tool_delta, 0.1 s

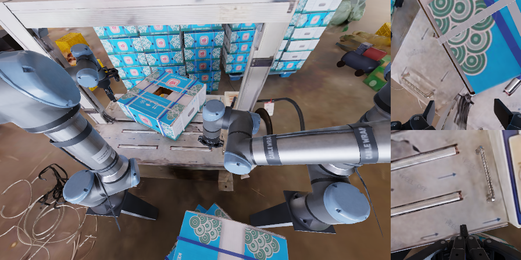R 55 642 364, 2 100 9, 96 0 -29, 0. L -548 564 701, -10 98 17, 52 19 -83, 88. Camera 757, -3 80 60, 100 4 0

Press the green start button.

R496575522500500496499 L500500500
